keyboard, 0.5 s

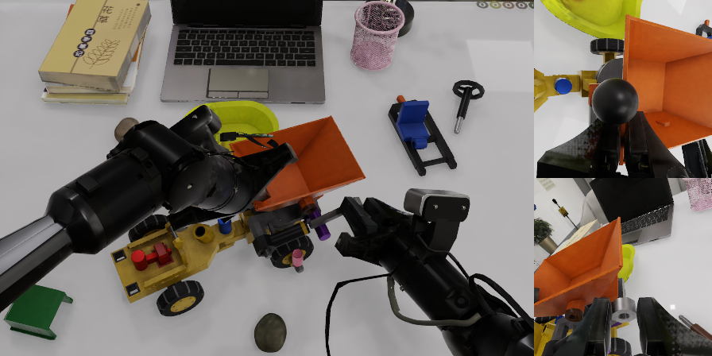R 119 587 353, -44 27 85, 83 49 28, 20. L -17 566 358, 34 85 40, 83 -47 30, 3. Camera 726, 0 83 56, 100 0 0

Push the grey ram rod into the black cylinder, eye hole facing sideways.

R> a7 s1 q1 x20 L> x3
